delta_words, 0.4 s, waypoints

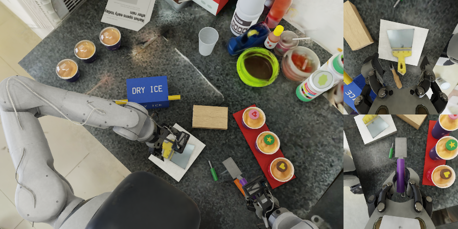R 265 1039 16, -36 74 57, 86 2 51, 21. L -12 1075 172, 46 87 -16, -41 5 -91, 99. Camera 1174, 0 97 26, 100 0 0

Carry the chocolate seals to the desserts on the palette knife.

R left 24 down 54 near 73 tipaway 4 ccw 14 tipleft 3 close 21 L right 0 tipaway 0 open 1
